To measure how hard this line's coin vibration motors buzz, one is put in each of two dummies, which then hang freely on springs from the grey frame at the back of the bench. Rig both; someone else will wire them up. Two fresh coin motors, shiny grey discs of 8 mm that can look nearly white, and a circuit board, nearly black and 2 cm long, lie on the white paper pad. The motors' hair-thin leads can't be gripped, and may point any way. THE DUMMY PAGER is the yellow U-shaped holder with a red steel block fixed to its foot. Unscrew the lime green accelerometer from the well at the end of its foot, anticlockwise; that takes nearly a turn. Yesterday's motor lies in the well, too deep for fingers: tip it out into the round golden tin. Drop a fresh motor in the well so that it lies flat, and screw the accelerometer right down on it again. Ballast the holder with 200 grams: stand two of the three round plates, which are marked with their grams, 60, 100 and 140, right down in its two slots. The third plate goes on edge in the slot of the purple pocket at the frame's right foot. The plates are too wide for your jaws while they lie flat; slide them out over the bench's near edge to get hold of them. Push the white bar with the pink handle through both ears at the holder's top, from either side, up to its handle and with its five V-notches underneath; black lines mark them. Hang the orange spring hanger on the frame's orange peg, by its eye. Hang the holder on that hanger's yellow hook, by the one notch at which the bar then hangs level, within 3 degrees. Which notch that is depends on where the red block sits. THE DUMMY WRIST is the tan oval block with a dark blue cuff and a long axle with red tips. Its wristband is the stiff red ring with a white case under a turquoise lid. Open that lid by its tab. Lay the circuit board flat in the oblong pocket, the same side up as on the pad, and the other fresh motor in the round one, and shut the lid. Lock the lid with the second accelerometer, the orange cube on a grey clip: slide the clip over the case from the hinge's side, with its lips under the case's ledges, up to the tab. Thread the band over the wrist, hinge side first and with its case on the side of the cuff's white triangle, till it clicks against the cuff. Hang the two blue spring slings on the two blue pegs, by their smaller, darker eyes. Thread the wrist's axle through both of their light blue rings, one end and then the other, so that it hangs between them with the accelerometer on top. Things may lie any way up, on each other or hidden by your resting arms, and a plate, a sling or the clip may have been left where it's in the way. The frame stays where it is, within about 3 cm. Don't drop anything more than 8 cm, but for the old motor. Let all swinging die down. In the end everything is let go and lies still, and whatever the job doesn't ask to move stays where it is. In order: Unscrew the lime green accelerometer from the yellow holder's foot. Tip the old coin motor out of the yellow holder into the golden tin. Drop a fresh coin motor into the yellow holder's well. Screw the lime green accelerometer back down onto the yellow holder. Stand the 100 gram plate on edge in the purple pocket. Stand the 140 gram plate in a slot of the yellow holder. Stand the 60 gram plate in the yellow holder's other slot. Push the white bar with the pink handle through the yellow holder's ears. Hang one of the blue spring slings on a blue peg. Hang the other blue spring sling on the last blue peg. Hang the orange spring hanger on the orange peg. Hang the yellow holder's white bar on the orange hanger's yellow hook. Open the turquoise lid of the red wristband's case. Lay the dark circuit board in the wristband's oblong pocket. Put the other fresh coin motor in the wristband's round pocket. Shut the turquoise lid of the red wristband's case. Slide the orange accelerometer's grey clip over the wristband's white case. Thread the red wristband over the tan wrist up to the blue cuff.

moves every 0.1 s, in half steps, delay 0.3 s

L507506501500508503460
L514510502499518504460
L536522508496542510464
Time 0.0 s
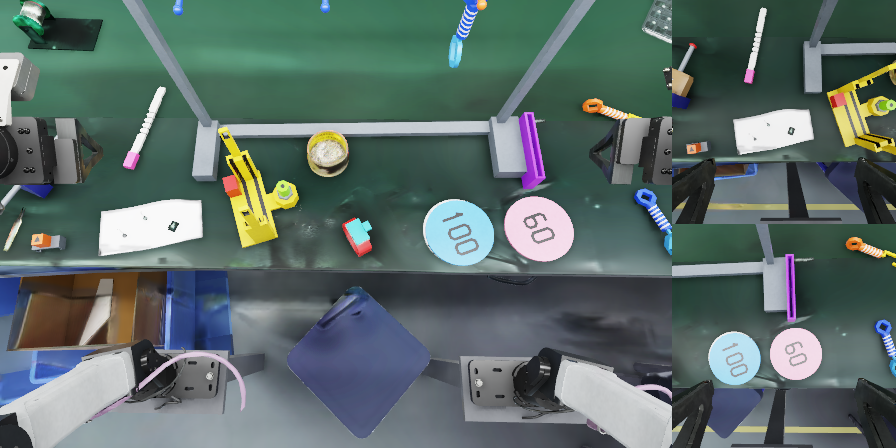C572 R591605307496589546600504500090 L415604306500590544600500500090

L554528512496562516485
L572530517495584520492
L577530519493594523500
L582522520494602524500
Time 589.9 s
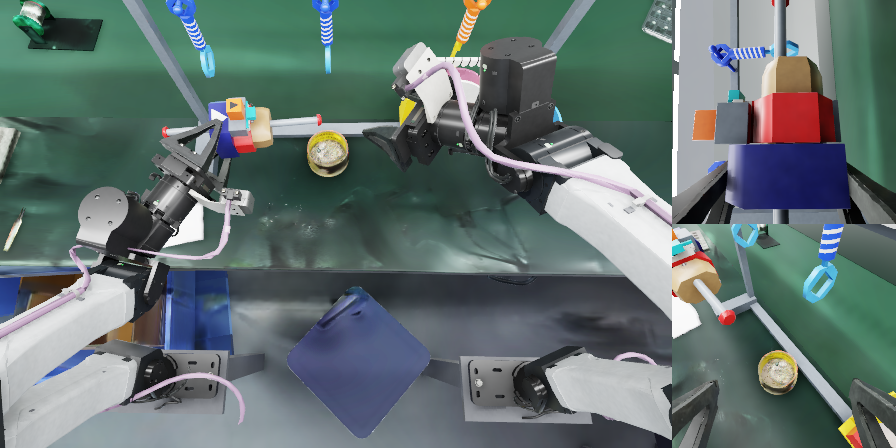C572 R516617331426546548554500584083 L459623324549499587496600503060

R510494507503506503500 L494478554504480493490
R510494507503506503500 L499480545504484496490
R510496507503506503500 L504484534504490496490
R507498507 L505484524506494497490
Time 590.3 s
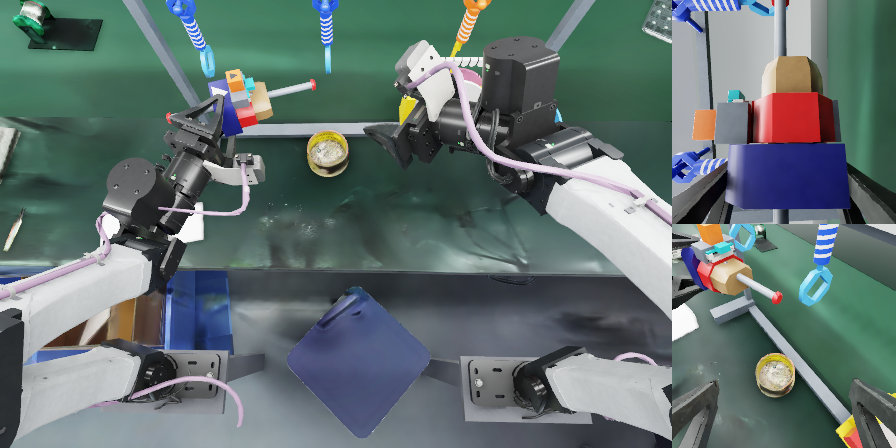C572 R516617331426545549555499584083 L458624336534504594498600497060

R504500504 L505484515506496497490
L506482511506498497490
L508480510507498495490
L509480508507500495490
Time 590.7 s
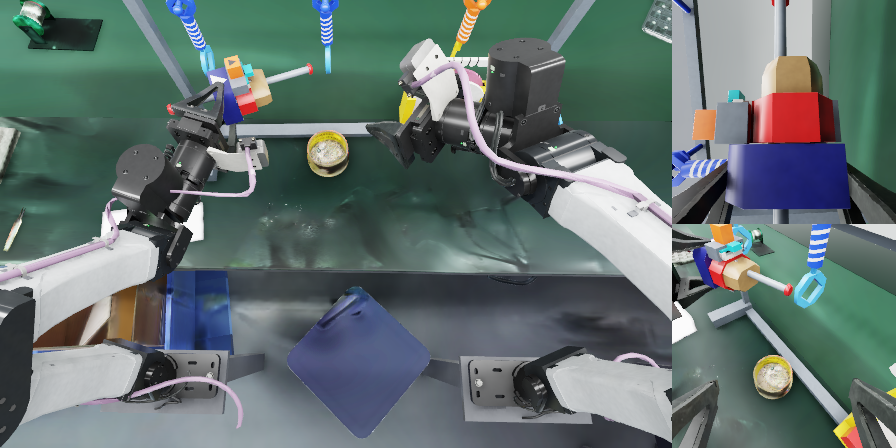C572 R517616332426543551556499583083 L457625340529505596499600496060

L509480508507500498490
L506480505507500498490
L503482503507500498490
L501488501
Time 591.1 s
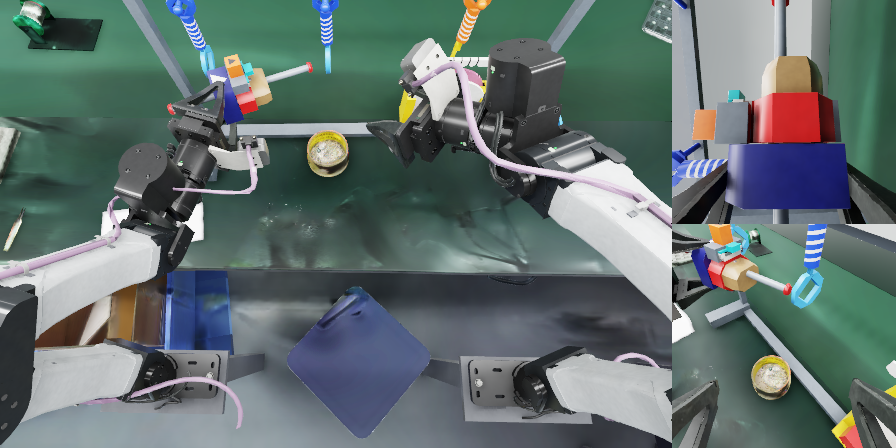C572 R517616332426543552557499582083 L457625341528505596499600495060

L500492500
L500494500
L500494500
hold
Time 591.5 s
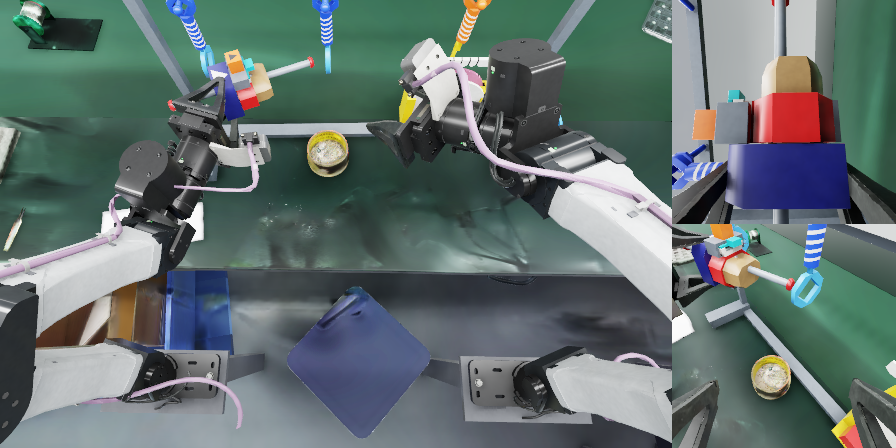C572 R518616332426543552557499582083 L458623341528503596500600497060

hold
hold
hold
L506500500
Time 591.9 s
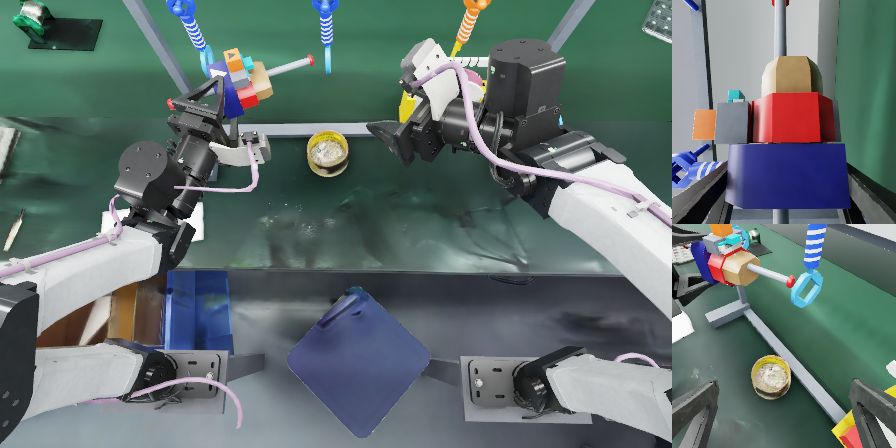C572 R518616332426543552557499582083 L458623341528502596500600498060

L510498498
L514498499
L516498501
L513500501
L510504501
L504506501
L501506501
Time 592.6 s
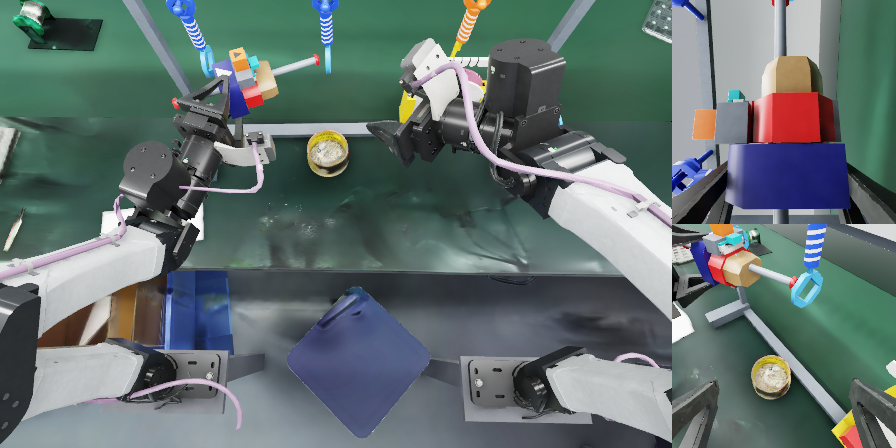C572 R518616332426543552557499582083 L461622341529501596500600499060

L499504501
L499506501
L499506501
L499506501
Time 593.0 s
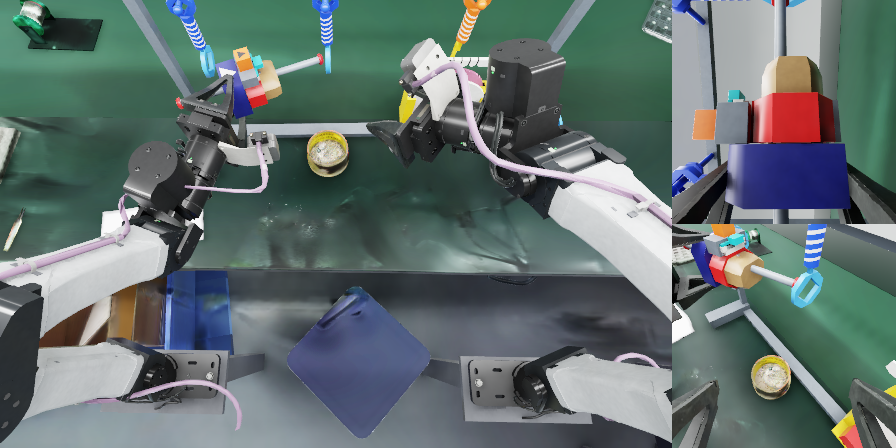C572 R518616332426543552557499582083 L462621341529501596500600499060

L500506500
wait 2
L501504501
L504506501
L509506502
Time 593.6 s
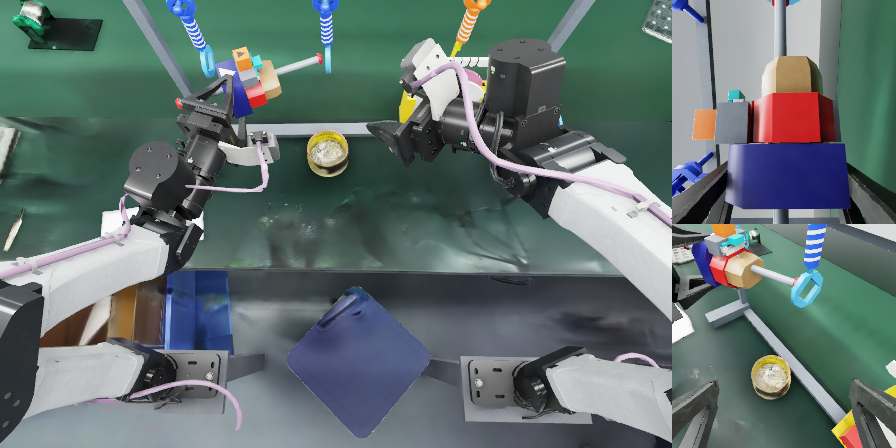C572 R518616332426543552557499582083 L461622341528501596500600499060

L509504502
L510500504
L510496504
L512494505
L512494505
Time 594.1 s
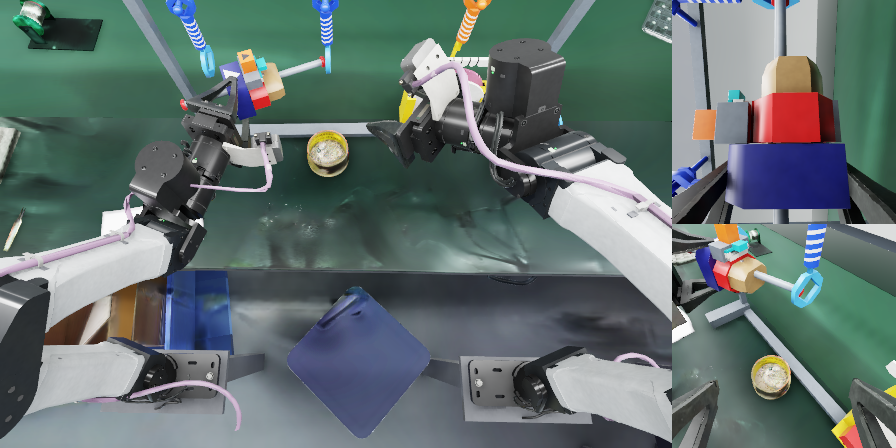C572 R518616332426543552557499582083 L463623341528502596500600498060

L510496507
L509498505
L510498504
L512498505
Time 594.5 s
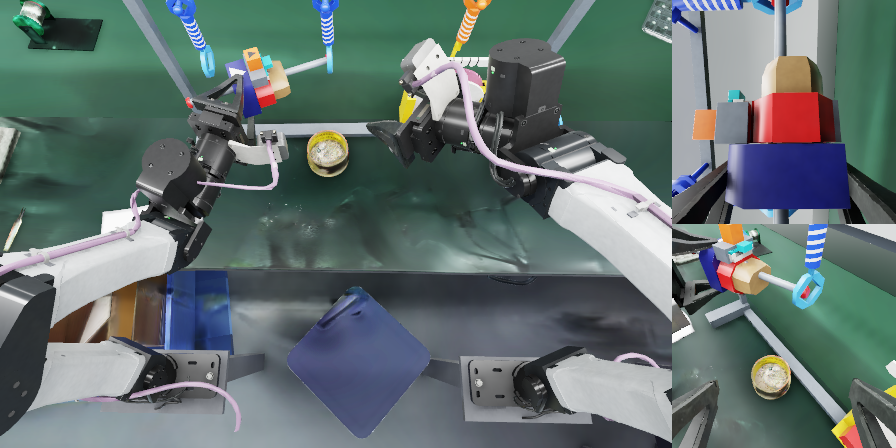C572 R518616332426543552557499582083 L465623342528502596500600498060

L512496505
L509498505
L503498503
hold
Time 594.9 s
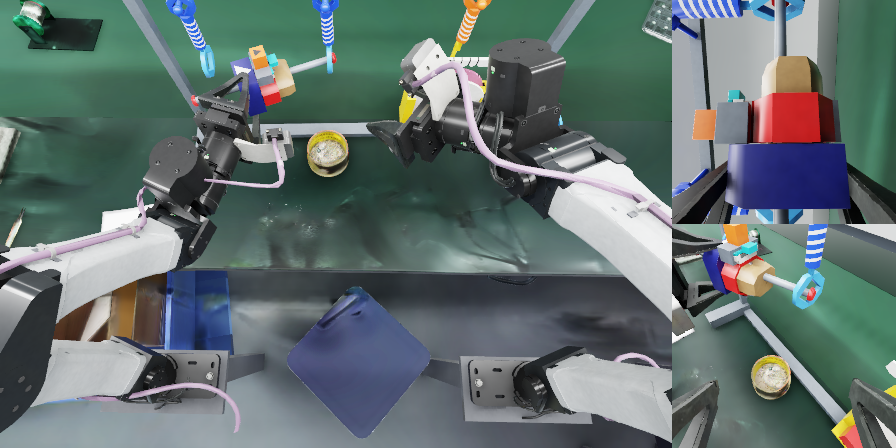C572 R518616332426543552557499582083 L467623343528502596500600498060

hold
hold
hold
L506500505500502500490
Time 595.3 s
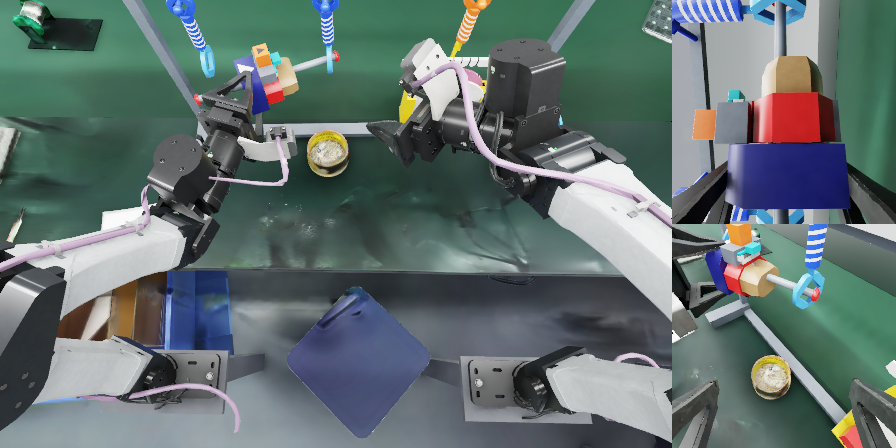C572 R518616332426543552557499582083 L468623343528502596500600498060

L513500509500506500490
L519498515500510500490
L525500514500512500490
L528500514500514500490
L528502514500514500490
L528504514499516501490
L528502514499516501490
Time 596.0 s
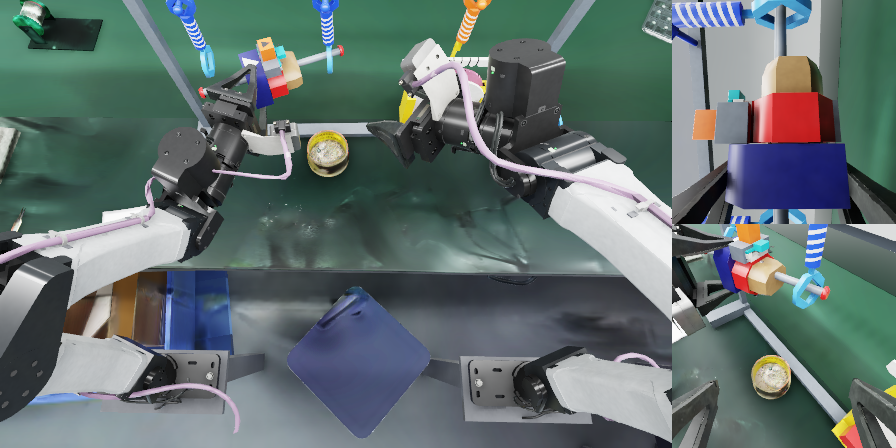C572 R518616332426543552557499582083 L470622346530501595500600499060

L520502513499518501490
L515504511499518501490
L509510508497520503490
L502512510497520503490
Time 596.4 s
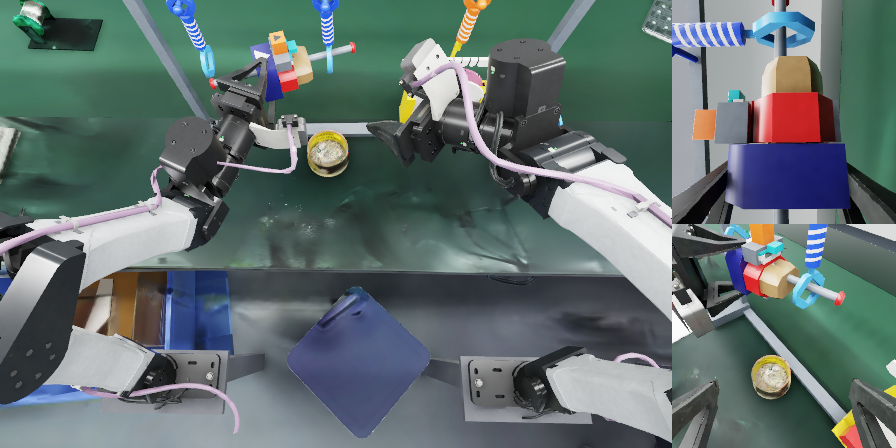C572 R518616332426543552557499582083 L474621349536500593501600500060

L502510510497520503490
L503508508497522503490
L506506508497522503490
L505508507497522503490
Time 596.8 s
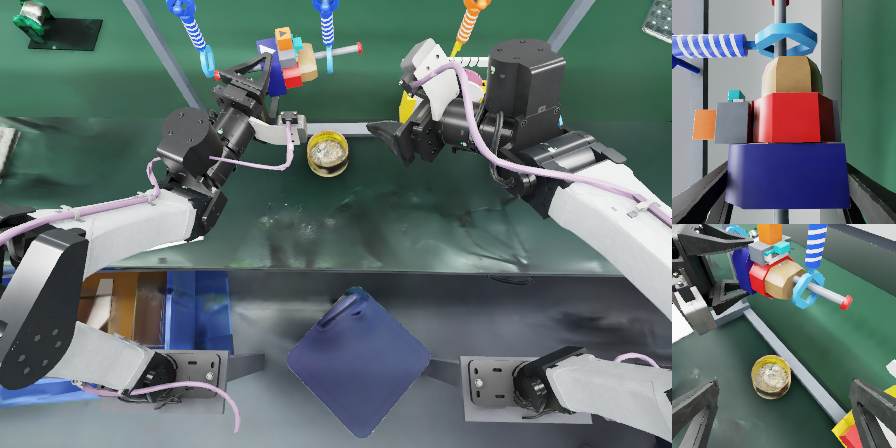C572 R518616332426543552557499582083 L475622351542500591501600500060

L505510507496522504490
L505514507494522503490
L504514504494520503490
L504514501494518503490
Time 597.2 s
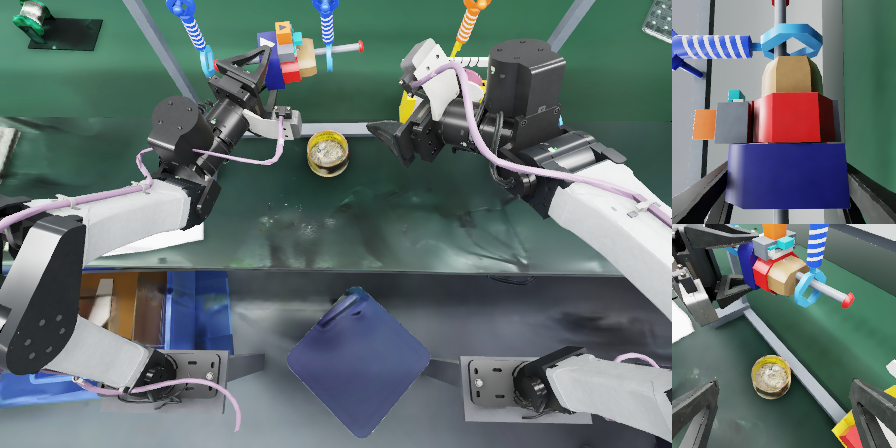C572 R518616332426543552557499582083 L475620353550498587501600501060

L504516498494514503490
L503516497494510503490
L501516499494506503490
L499516499494504503490
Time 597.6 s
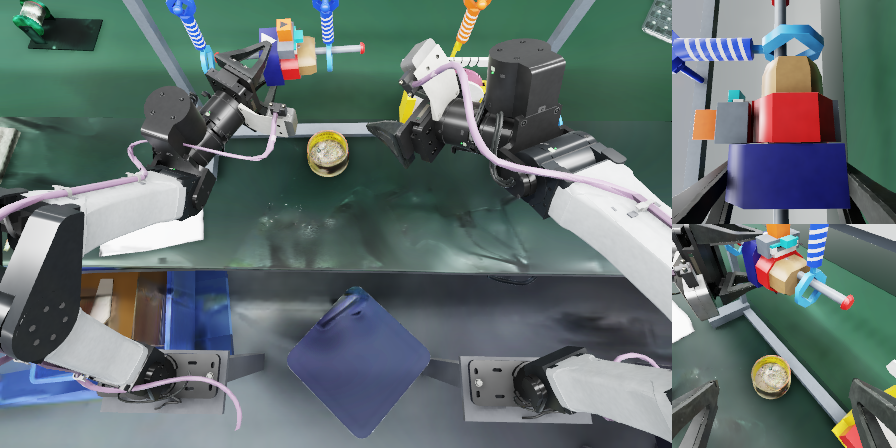C572 R518616332426543552557499582083 L475620354556498583501600501060

L497516500494502503490
L497514500494502503490
L497512500
L499506499
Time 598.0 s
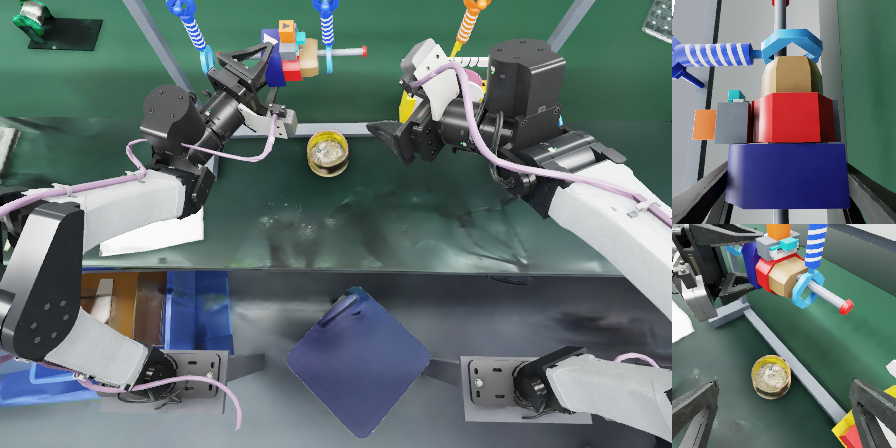C572 R518616332426543552557499582083 L476621354558499581501600501060

hold
hold
hold
hold
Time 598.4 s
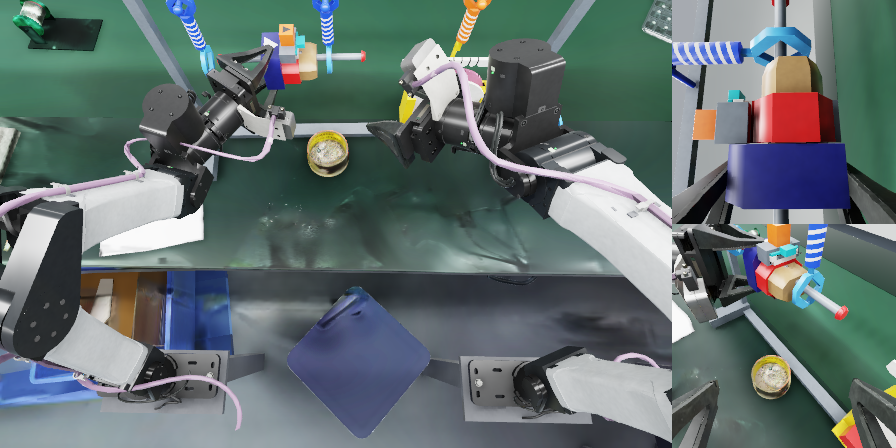C572 R518616332426543552557499582083 L476622354559501581500600499060

hold
L496498499
L493498499
L491498498
L489498498
L488498495
L488498495
